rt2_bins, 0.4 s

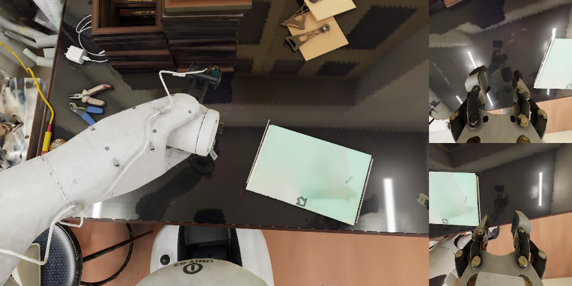R 191 -559 131, 32 -12 -94, -34 -94 0, 49. L 439 -42 121, 30 -13 -94, -36 -93 1, 49. Camera 252 -47 775, 19 -2 -98, -9 -100 0

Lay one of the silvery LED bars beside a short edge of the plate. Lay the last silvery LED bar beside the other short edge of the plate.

0 127 127 128 128 128 128 148 132 136 132 129 127 129 148
